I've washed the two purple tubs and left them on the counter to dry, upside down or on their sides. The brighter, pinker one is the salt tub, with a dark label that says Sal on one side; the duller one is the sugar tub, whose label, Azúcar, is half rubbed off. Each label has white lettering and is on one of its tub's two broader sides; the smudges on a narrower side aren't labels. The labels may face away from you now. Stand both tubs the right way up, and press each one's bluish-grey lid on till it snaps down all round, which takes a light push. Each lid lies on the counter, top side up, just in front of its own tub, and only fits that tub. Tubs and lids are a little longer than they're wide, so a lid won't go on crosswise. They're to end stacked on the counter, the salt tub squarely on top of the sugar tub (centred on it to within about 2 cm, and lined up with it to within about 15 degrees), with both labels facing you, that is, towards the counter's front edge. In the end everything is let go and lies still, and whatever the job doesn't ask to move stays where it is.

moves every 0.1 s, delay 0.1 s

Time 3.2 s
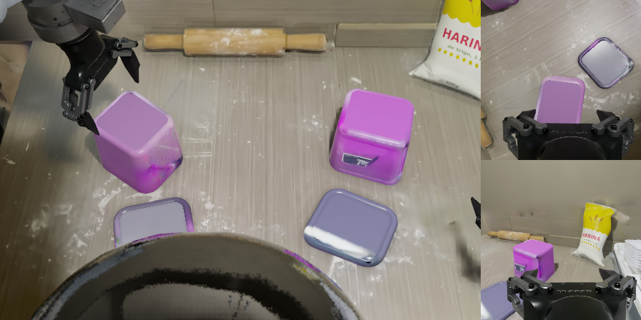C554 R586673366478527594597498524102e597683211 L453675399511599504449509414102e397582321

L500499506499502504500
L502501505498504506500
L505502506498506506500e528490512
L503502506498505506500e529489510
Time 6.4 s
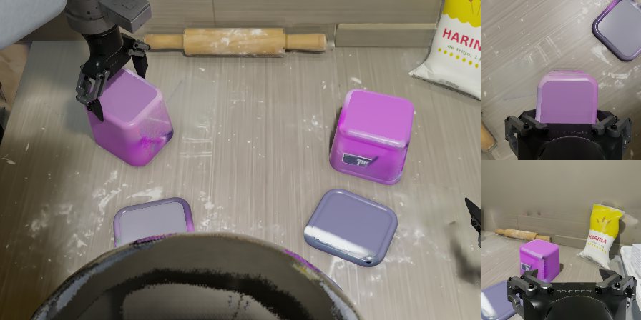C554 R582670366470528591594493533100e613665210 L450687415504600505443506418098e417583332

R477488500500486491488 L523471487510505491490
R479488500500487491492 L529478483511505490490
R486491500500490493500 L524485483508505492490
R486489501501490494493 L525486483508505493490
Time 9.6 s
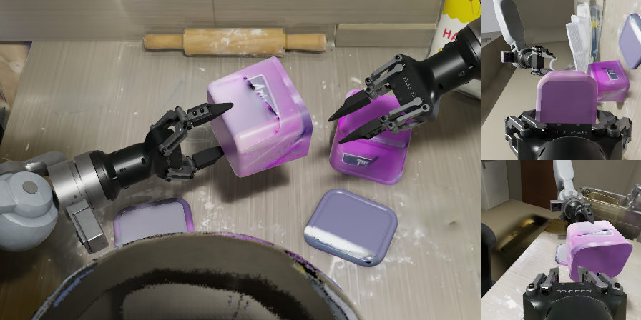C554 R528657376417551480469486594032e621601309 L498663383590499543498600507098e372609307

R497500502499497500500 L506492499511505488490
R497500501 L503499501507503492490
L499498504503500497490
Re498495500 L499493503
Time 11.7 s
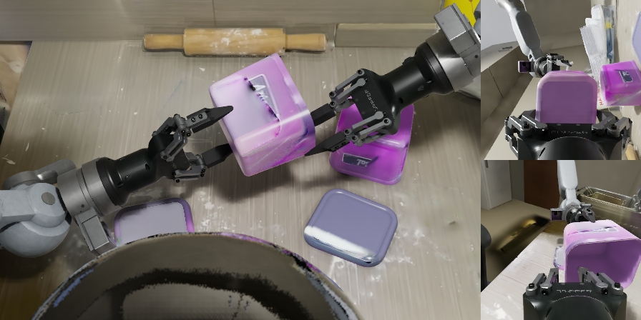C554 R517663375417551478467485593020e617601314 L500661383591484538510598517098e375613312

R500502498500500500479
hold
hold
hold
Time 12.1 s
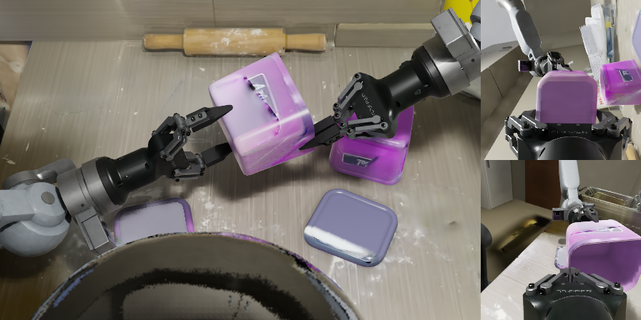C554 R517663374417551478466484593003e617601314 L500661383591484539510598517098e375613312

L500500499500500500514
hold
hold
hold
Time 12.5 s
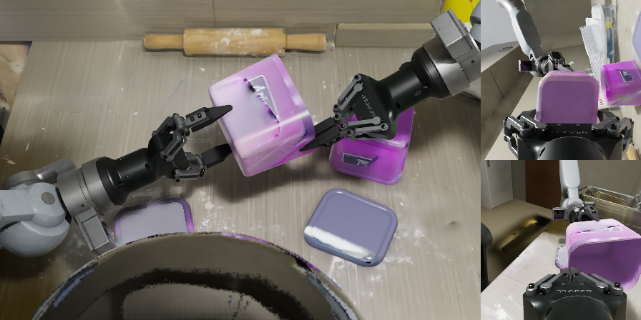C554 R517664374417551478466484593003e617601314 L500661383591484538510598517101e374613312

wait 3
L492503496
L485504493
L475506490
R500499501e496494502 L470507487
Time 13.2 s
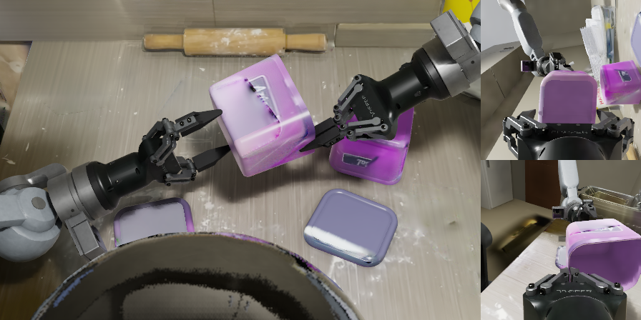C554 R517664374417551478466485593003e617601314 L494661380591483538511598518101e371613308

R499498501e496493502 L478508492
R497498504504497498497 L484507493
R497500507506496496497 L483506492
R497501512510494493497 L488507496
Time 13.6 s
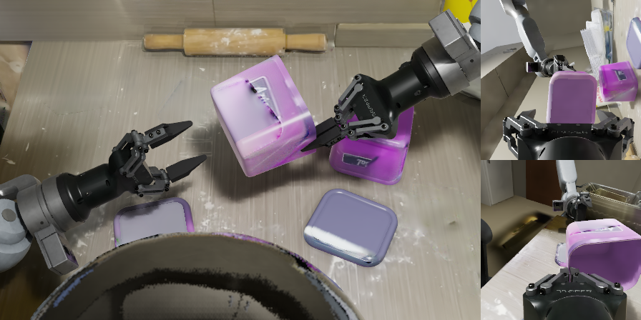C554 R518665376419555478464483592003e614598315 L485662376591483538511598518101e367614301

R497502515513492491497 L496506500
R495500517514491490497 L499505500
R495500518514492490497 L499505500
R495500518514492490497 L499505501
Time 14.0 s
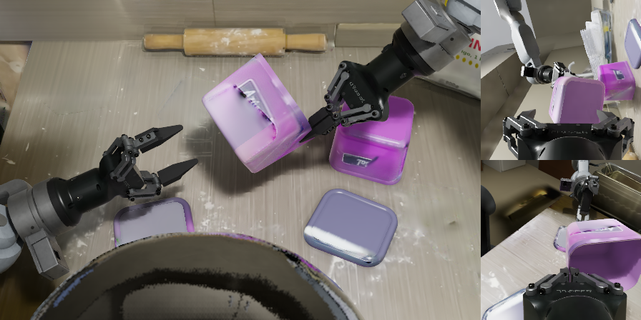C554 R517668382432570481450473582003e608593319 L484662376591483538511598518101e366614299

R495501517513492490497 L499505501
R495501517513492490497 L499504501
R496501517513492490497 L500503500
R496501516513491490497 L500502500
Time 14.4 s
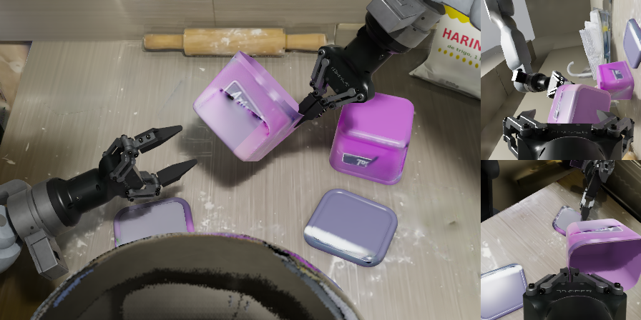C554 R516669389446583488436468570003e600587323 L484663376591484538510598518101e366614299

R495501516513491490497
R494502517513492490497
R493502518513492490497
R489505519512490490497
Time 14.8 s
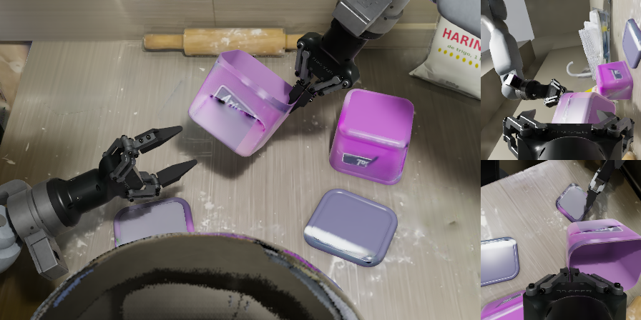C554 R514670397460592499424467555003e591583325 L484663376591484539510598518101e366614299

R486508521512489490497
R484510523512490490497
R484512522511490490497
R483512522511489490497e475509513
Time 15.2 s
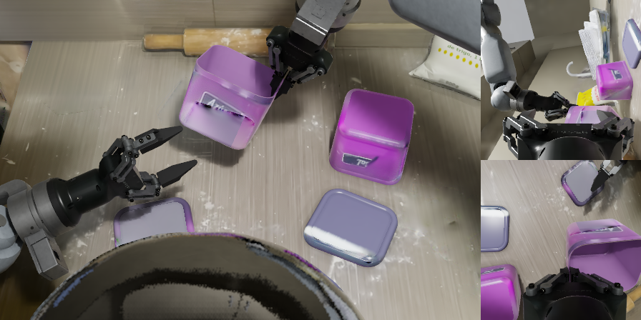C554 R508674406473596511412471537003e580581330 L484663376591484538510598518101e366614299

R483511523512490489497e477512513
R480510522511490490497
R478510521511489491497
R481512520511490490497
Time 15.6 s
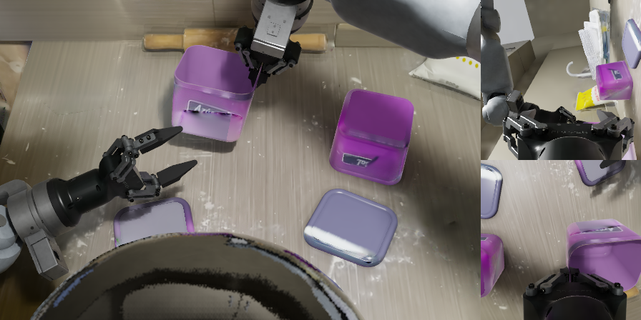C554 R500678416485596524404481518003e570585335 L484663376591484538510598518101e366614299

R486513518510491490497e481513509
R492509511507494494497e493516508
R494510505504497497497
R497512505505497496497
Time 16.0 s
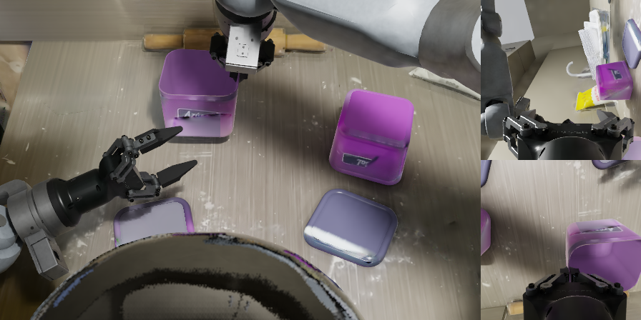C554 R496682422492594534401489507003e564589338 L484663376591484538510598518101e366614299

R497514503504496495497
R499511501502497496497e500514505
R502508501502499497497e505516506
R501508500
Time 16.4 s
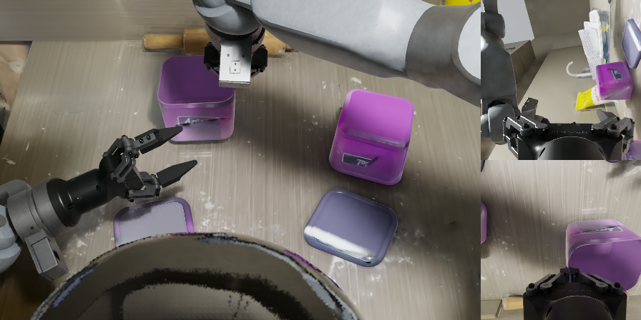C554 R495687423495592538400493503003e563593339 L484663376591484538510598518101e366614299

R501508499
R502508500
R502508500501499499497e504512504
R502508500e505514504
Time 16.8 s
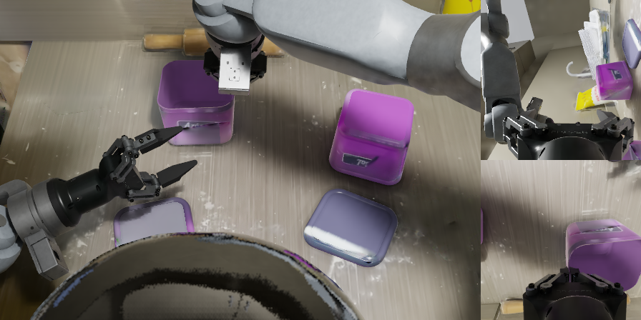C554 R494689424495592539400493502003e565596340 L484663376591484538510598518101e366614299

R502507498
R503506497
R503506497
R503506497
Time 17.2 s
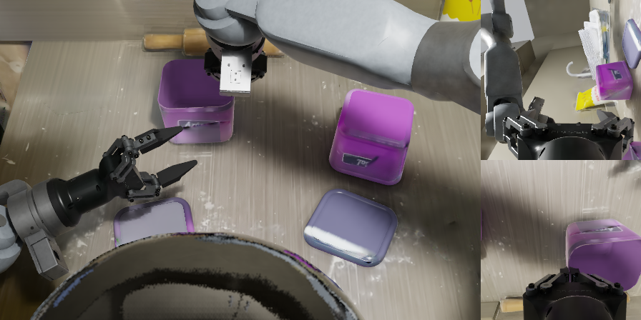C554 R494689424494592539400492503003e566599341 L484663376591484538510598518101e366614299

R503506497
R503506497
R502505497
R503505498
R503505498499499498529
R503505498499499498529
R502503499500500499523
R500499500500500500507
hold
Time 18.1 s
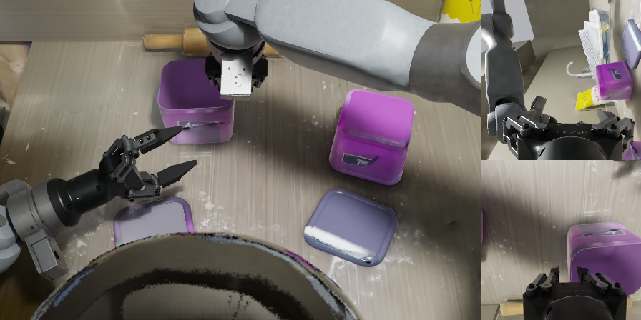C554 R495691423495592538400494502031e566599341 L484663376591484538510598518101e366614299

hold
hold
hold
R501491498 L497504499497499499500
R502483494 L494507498493498498500
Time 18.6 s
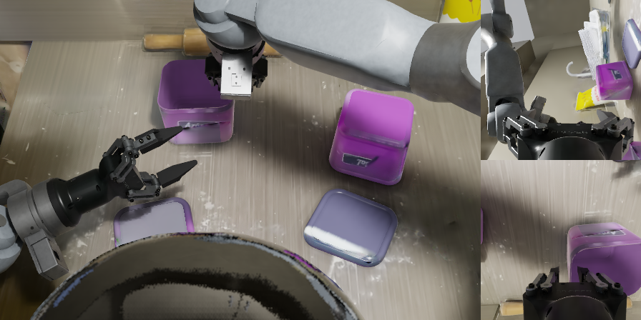C554 R495690423495592538400494502031e566597340 L484664376591484539510598516101e366615298

R501473490500501500500 L488512496488495496488
R501468487499501501500 L486513495486494495488
R499477492e510498498 L492508495491497497492
R499485492496503502500e507505501 L491508496490496497490
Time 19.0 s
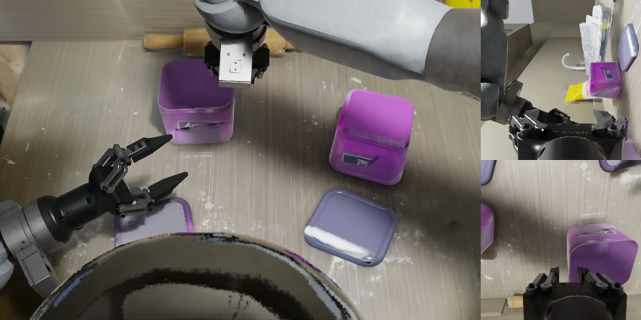C554 R496679419496592538400494503031e568594339 L479670375588488547513599501090e363616293

R496490485491506505500 L486512496486493495492
R494489488489509507500 L484516493484493494486
R495493490488511507500 L485515493484494494490
R495496492487512507500 L485514495484493494486
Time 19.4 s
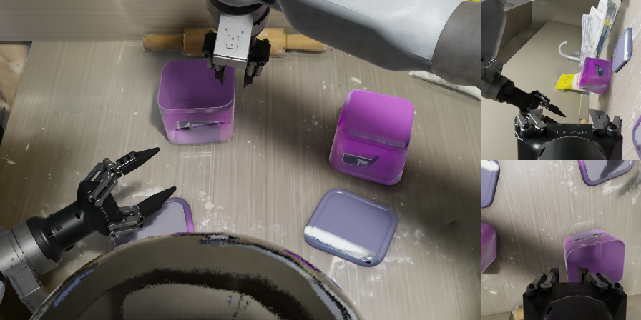C554 R494675413491597523402487517031e569595339 L472677374582495557520596479075e360618285

R494497490487511507500 L485514494484493494491
R495496491487511507500 L485513493484494494487
R495497490487512507500e493500501 L485513495484493494490
R495497491487512507500e494499500 L486512495484493494486
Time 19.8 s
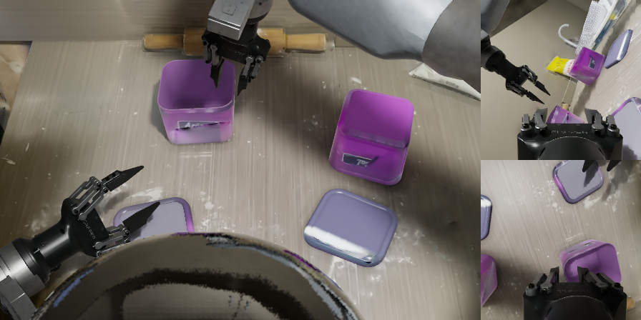C554 R491674408482598505409481536031e567598341 L465685372575506566530586459059e357622272

R498496493487512506500 L487512494484494495490
R497496492487512507500 L488509495484495497488
R495498490487512507500 L489505496483496498492
R495497490487512507500e500503501 L491502497483496498489
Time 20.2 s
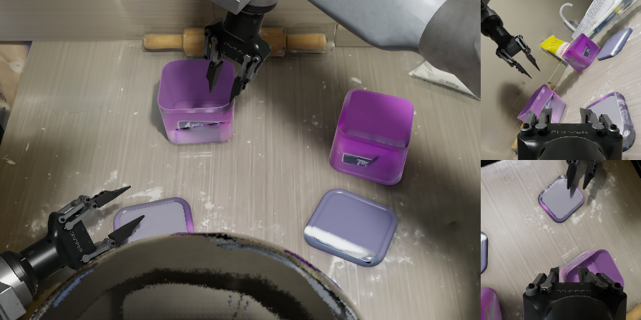C554 R489672403472596491418481554031e566599341 L459692369570522568536571439045e356627258

R496497491486511507500e501502500 L491501497484497499492
R500498493487512506500 L492502496484497499488
R497498491487512506500 L491503498483497500492
R497505486487512507500 L492504497483497500488
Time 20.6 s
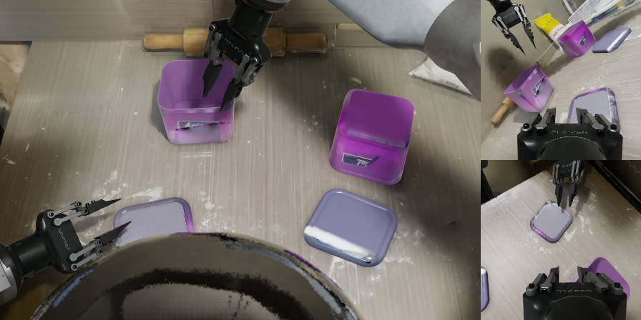C554 R487670399459589478430486570031e569602341 L455696367567541562539552424031e357631249

R496509484488512508500 L490503498484497500492
R498520479489512508500e531507496 L491504496484497499488
R497527476491512508500e535507493 L490503499485497500492
R502524480494507504500 L493502500490498500495
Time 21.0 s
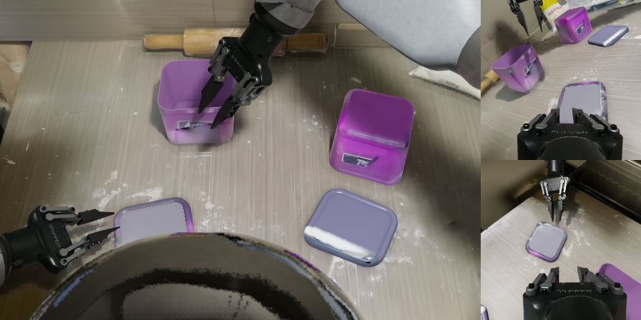C554 R485676392444579476447488584031e578606340 L451698365564556553543531415017e357631250

R500522478494507505500 L493502501491498500492
R496526477493510506500 L492506498487498500493
R500526477493508505500 L492502500490498500495
R499525476493508505500 L492503500490498500495
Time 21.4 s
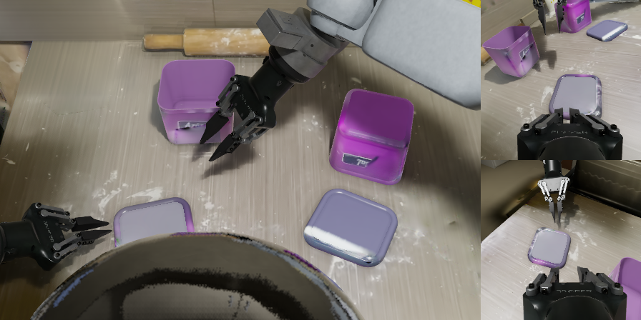C554 R484685385435572477458492590031e590611337 L448700364563564545545518412010e357629255

R498524478493509506500 L493504499488498500500
R499524478494508506500 L492503501490498501500
R500515485496504503500 L495501502495499501500
R500512487496503502500e507503496 L497500501497499500496
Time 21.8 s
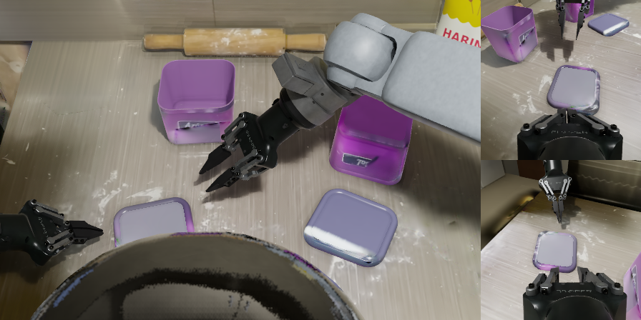C554 R484693378427566479469495595031e598617333 L446702363561570536546506411003e356627259

R498511490497505503500e507502496 L498499500497499499500
R501513489497504502500 L498499501498499500500
R500510490497503502500 L498499502498499500500
R499509492498503502500 L499499501
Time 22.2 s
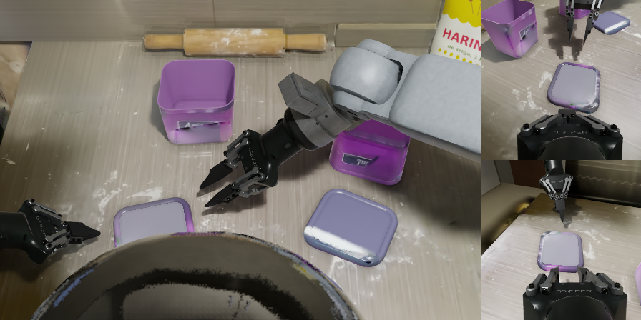C554 R483697375424562481475498597031e600618332 L445703363561571534547502412000e356627260

R500508493498502502500 L498499501499500500500
R500507493498502501500
R499507494498503501500e502497499 L499499502499499500500
R499507494498503502500e501496499
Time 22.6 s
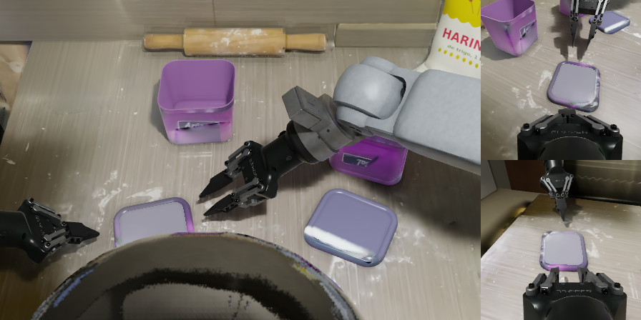C554 R482699373421559483478500598031e602620331 L445703362561572533547500412000e356626261

R501505496 L499499502499500500500
R501502498
hold
hold
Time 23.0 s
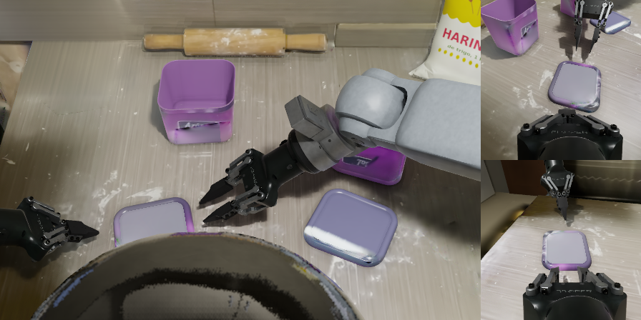C554 R482701372421559483479500598031e602619331 L444703363561572533547500412000e356626262

hold
R499504500 L501503499
R499508499 L503507499
R498514497 L505513499
R497518497e491502505 L506517498
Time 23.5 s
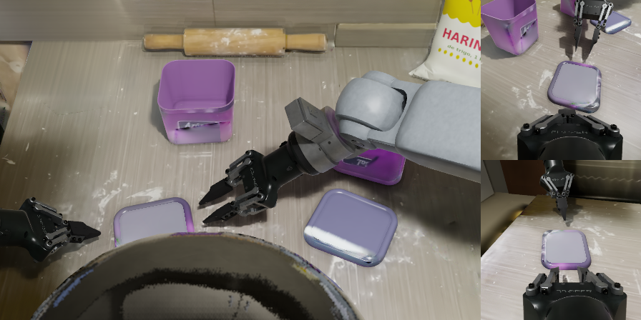C554 R482702372421558484480499598031e602620331 L445704363561572533547500412000e356625263

R495517497e489499506 L506515498
R495514498 L506511499
R494506499 L507506500
R493503497 L507503499
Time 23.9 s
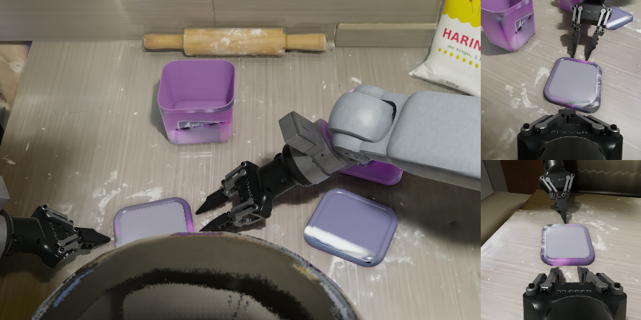C554 R480708371421559484480499598031e599620333 L448709363561572533548500412000e356623267

R494501496 L506501498
R495500495e493494503 L505500496500501499500
R496495495e494491503 L505495496
R497490495 L505490496
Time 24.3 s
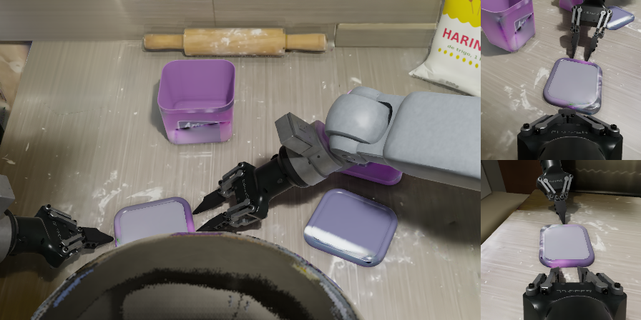C554 R479708371421559484480500598031e598618333 L449709363561572533548499412000e356623267

R497483496 L505482498
R497479497 L505478498
R496484497 L504486499
R496493497 L504495499
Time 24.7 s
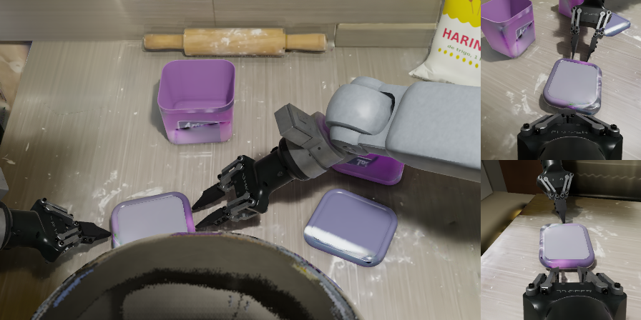C554 R479702371421559484480500598031e598615333 L449703363561572533548500412000e356624265

R496497496 L504498497
R496497496 L504498497
R496497496 L504498498
R496497496 L504498498
R496497497 L504499498
R496497497 L504499498
R498490503 L505491505500502500500
R500482508499500501500 L507483512500503500500
R502468519500503501500 L508469524501504499500
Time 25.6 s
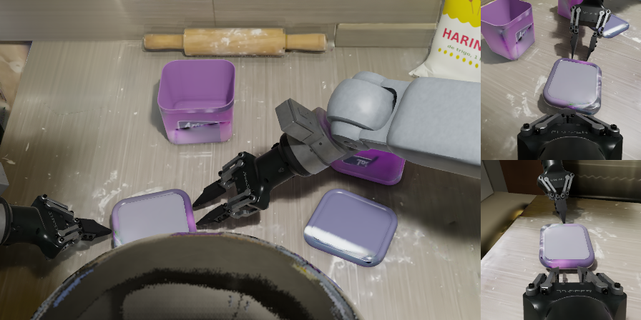C554 R480700373421559484481501598031e599613332 L450700365561573531546499411000e357622269

R503460524500504501500 L509462530500505499500
R503455528501504501500 L509458534501505500500
R503456528501504501500 L509459534501505500500
R503456529501504502500 L509460534500505499500
